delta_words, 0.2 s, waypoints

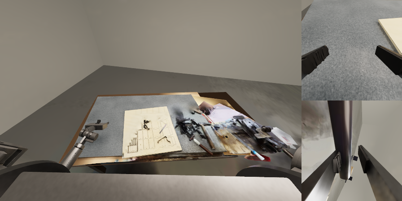R 1193 829 -25, 95 31 1, 31 -94 16, 29. L -514 876 582, 3 67 74, 100 -3 -1, 96. Base. Camera 977, 0 68 73, 100 0 0

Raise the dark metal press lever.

R up 22 away 4 tipnear 3 close 1 L right 0 B500500500
